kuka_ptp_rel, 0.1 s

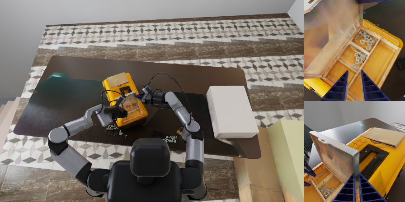R joints -83 -28 63 -37 33 -44 17, 603 88 283, 33 89 -30, 92 -38 -11, 8. L joints -93 79 -89 -108 77 36 58, 504 166 244, 55 -34 -76, -53 -85 0, 24. Camera -93 -38 1390, 51 1 -86, 0 -100 -1

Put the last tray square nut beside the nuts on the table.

R: GRIP(2.9)
L: PTP_REL {A1 -0.66, A2 -2.15, A3 0.05, A4 3.43, A5 4.81, A6 1.38, A7 5.43}
L: GRIP(10.4)
